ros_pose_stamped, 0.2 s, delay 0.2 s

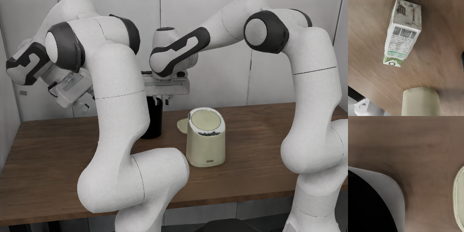R 595 30 122, 0 5 -100, -12 -99 -5, 25. L 516 302 197, -40 -68 -62, 88 -47 -5, 78. Camera -704 366 782, 84 -25 -47, -28 -96 0
right_pose: {position: {x: 0.5946, y: 0.0300, z: 0.1222}, orientation: {x: -0.998, y: 0.058, z: 0.001, w: 0.025}}
right_gripper: {position: 0.0254}
left_pose: {position: {x: 0.5160, y: 0.3017, z: 0.1973}, orientation: {x: 0.765, y: 0.471, z: -0.387, w: 0.206}}
left_gripper: {position: 0.0777}

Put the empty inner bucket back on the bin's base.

right_pose: {position: {x: 0.5946, y: 0.0296, z: 0.1222}, orientation: {x: -0.998, y: 0.059, z: 0.001, w: 0.025}}
right_gripper: {position: 0.0195}
left_pose: {position: {x: 0.5156, y: 0.3013, z: 0.1981}, orientation: {x: 0.766, y: 0.472, z: -0.386, w: 0.206}}
left_gripper: {position: 0.0776}
